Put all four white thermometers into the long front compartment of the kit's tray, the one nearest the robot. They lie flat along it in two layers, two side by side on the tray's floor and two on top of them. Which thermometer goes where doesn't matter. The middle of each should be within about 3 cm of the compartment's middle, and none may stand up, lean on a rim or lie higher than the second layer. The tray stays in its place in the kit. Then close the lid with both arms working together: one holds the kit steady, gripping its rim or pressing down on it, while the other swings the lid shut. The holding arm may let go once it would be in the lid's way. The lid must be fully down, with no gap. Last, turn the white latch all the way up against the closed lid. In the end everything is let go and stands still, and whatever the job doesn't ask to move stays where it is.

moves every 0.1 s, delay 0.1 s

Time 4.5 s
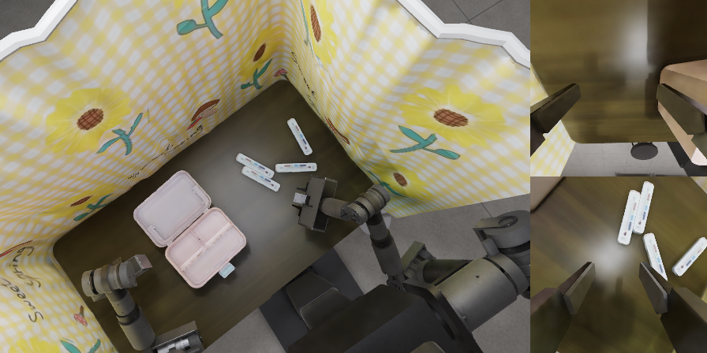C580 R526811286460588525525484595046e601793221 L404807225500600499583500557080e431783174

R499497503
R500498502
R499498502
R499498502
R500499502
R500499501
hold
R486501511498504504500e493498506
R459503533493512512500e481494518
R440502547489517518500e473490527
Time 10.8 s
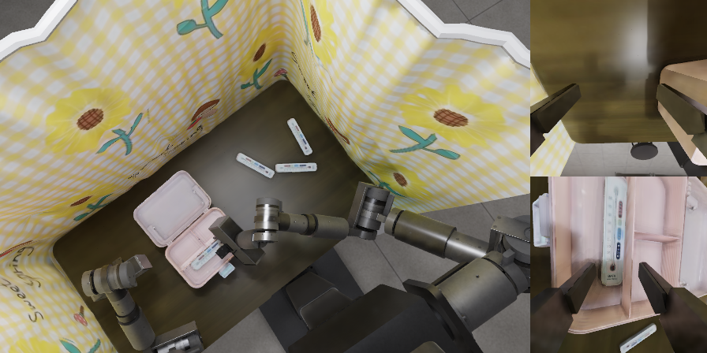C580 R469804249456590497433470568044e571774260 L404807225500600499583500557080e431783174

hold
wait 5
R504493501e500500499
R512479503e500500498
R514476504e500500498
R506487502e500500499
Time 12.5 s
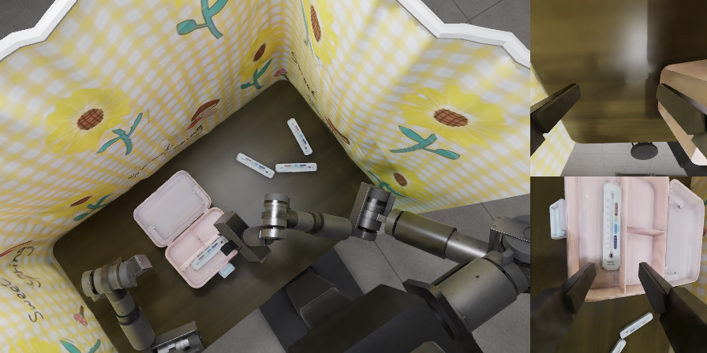C580 R472797253455589498437470572044e571774259 L404807225500600499583500557080e431783174

R492489571490538508500e502503492
R502495587488545508500e503504491
R514504594487547508500e503504490
R527513592488545506500e504504491
R535520580489540504500e504503493
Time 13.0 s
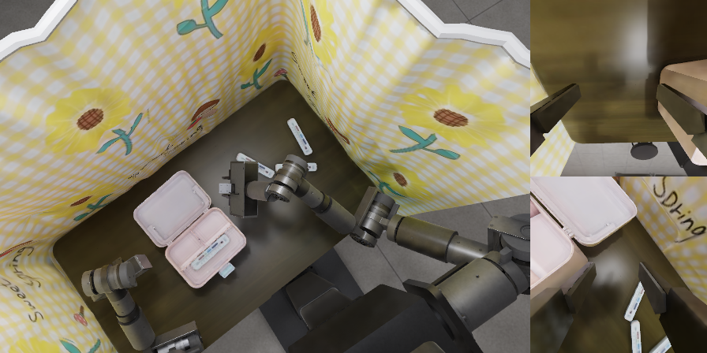C580 R474795300451584522518484597044e572775255 L404807225500600499583500557080e431783174

R534520561491532503500e503503494
R524515535495519501500e502502496
R510507512498507500500e501501498
R502502502
hold
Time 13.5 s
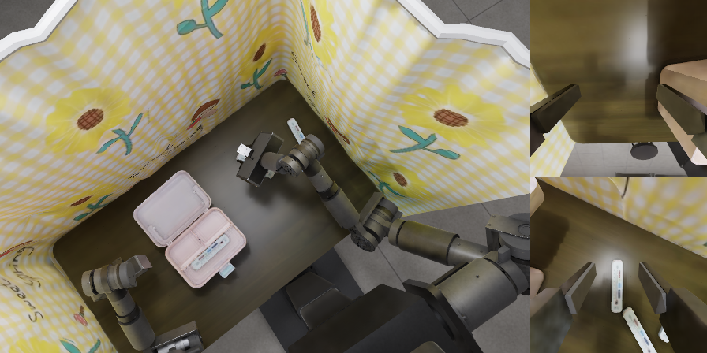C580 R484801318457585530547492588044e573776253 L404807225500600499583500557080e431783174

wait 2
R499509502e501501498
R498534508497500500500e503503496
R498563510495500499500e505504495
R501579506493501498500e506505494
R504576498493500498500e506505494
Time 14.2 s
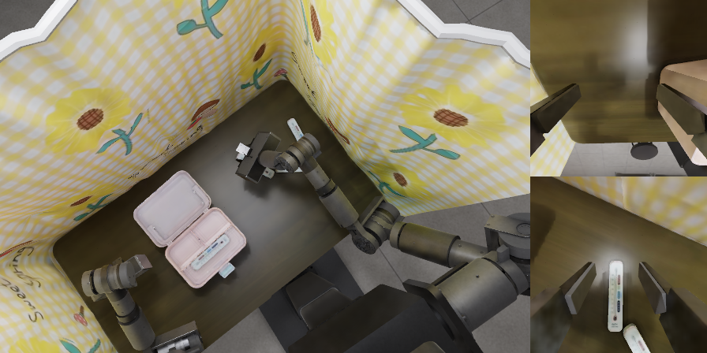C580 R483818321457586527548496588044e574777252 L404807225500600499583500557080e431783174

R504552495495500499500e504504495
R503523496e502502498
R501505499
hold
hold
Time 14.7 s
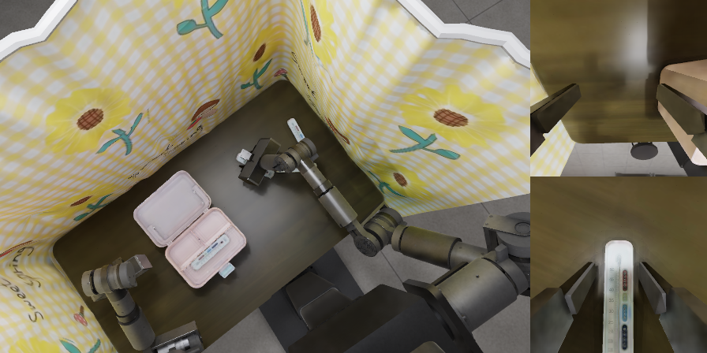C580 R484836320458588522548500588044e575778250 L404807225500600499583500557080e431783174

hold
R500500500500500500478
R500500500500500500478
R500500500500500500491
R500500500500500500494
R500501500500500500494
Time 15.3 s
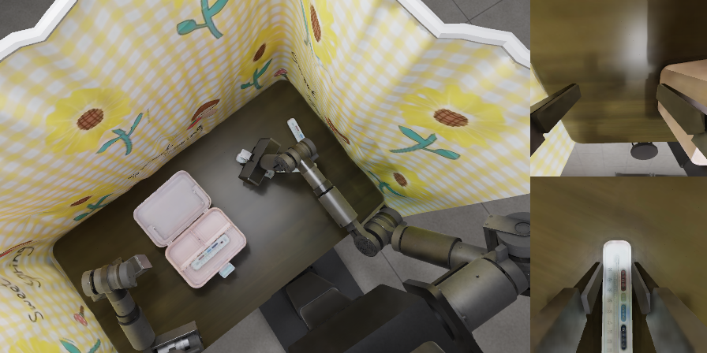C580 R484836320458588522548500588029e576778250 L404807225500600499583500557080e431783174

R500500500500500500494
R496486492501497501504
R492472485501495502500
R488461471499489504500e503504500
R487456461499484505500e505504503
R488457459499482505500
R487459455497480505500
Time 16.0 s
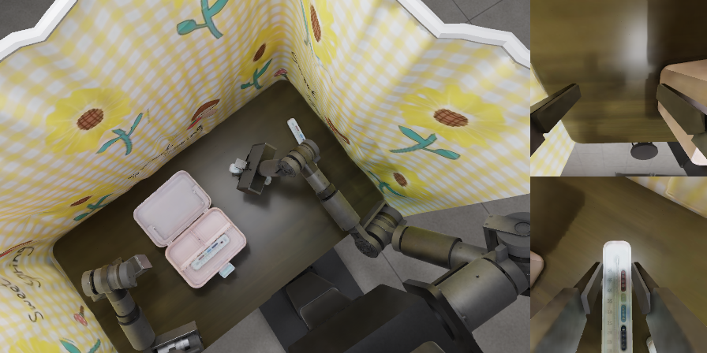C580 R479819307450586512530504595029e576779250 L404807225500600499583500557080e431783174

R486462451497479506500e500500509
R485465449498479506500e502501512
R487474450500479505500
R485477446501479506500
R484481441501478507500e499500502
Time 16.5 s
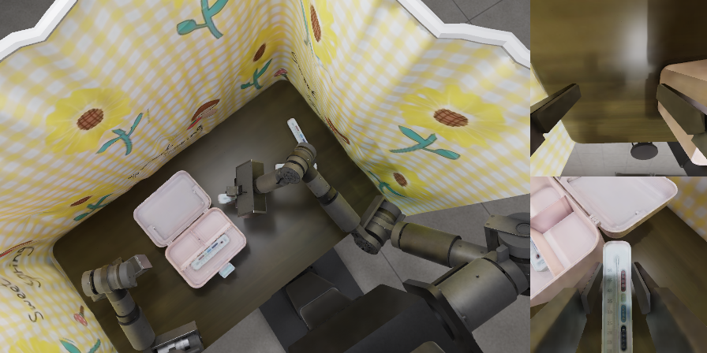C580 R472801277441579485486509599029e575779252 L404807225500600499583500557080e431783174

R483484439501478507500e500500507
R485490443503479506500
R483491441503479506500
R483492439503479506500e495495513
R484495443504480506500e494492520
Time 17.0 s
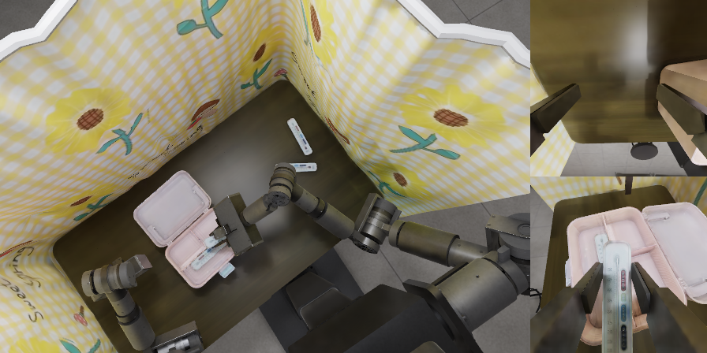C580 R463794247441573465451503587029e574778252 L404807225500600499583500557080e431783174

R488498456504484505500
R491499466503488503500
R494499481501494502500e496494512
R498501496e499497508
hold
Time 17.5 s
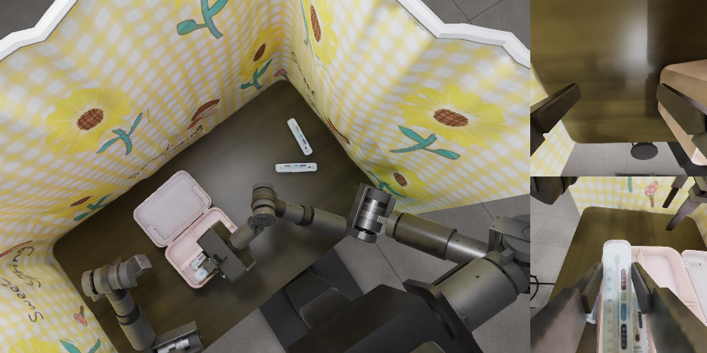C580 R458792228445570455433495574029e571775258 L404807225500600499583500557080e431783174

hold
hold
R501509500501500498500e501501498
R504526500503502496500e504506492
R505529500503502497500e506509490
R503516498e504505494
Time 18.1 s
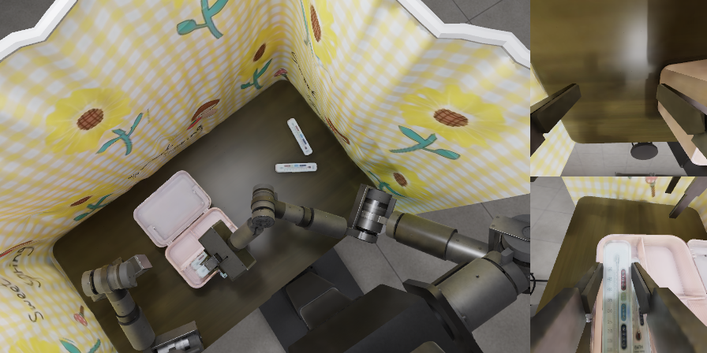C580 R459799230446573458435495575029e572776258 L404807225500600499583500557080e431783174

R501504499
hold
hold
hold
R500500499500500500514
R500500500500500500508
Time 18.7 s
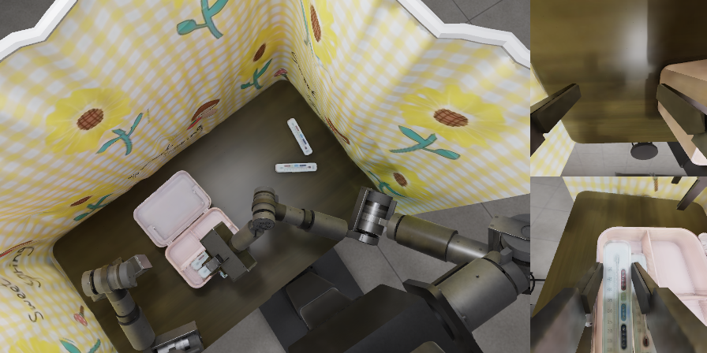C580 R459801229446574459435495576036e573777256 L404807225500600499583500557080e431783174

hold
hold
hold
hold
hold
R509486502500500500512
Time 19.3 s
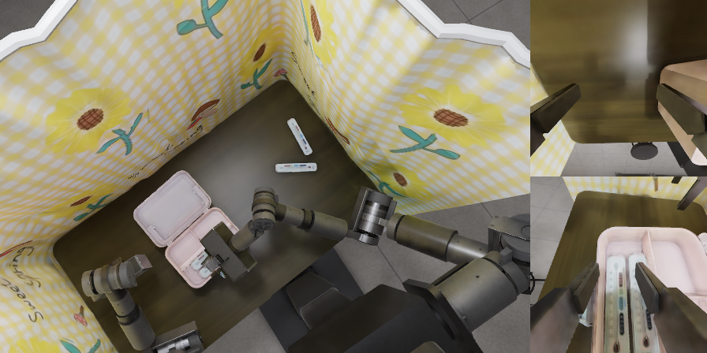C580 R459801229446574459435495576037e573777257 L404807225500600499583500557080e431783174

R517472505500500500512
R510481505e502498516
R502495503e501498512
R501502503
hold
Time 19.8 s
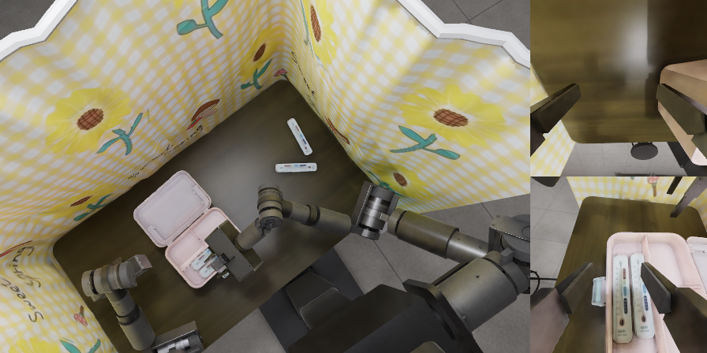C580 R464794230447573458434495575049e574777260 L404807225500600499583500557080e431783174

hold
R499499501500502500500e500500499
R496498505499506501500e502504494
R493497511497512502500e506508487
R492496518494519503500e510512480
R492495527492524503500e513515474
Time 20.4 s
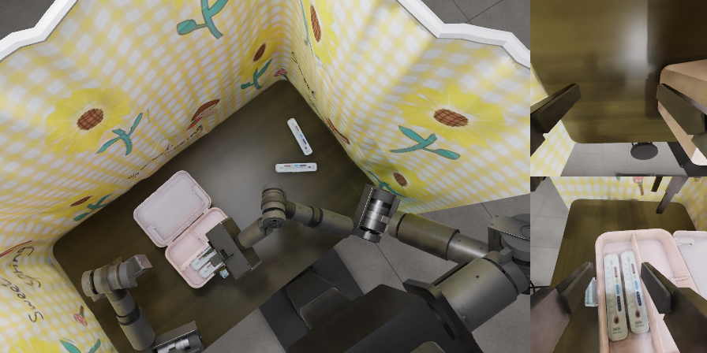C580 R461794235440572465446496584049e576779257 L404807225500600499583500557080e431783174

R496496538491529504500e515516468
R502498549490534504500e519517463
R513504561489538504500e521516460
R525509571488540504500e522514458
R541516578488542503500e523511457
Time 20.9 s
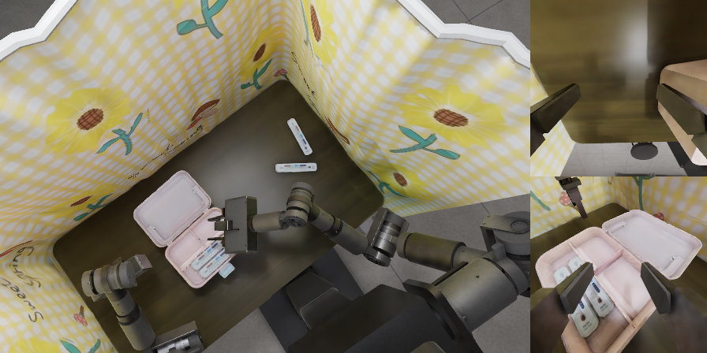C580 R464793266422563503513511599049e586787238 L404807225500600499583500557080e431783174

R558523581490543501500e523508456
R573528579492543500500e523505456
R586531573494542500500e523502458
R594532562495538499500e522500461
R596530550497534497500e520498465
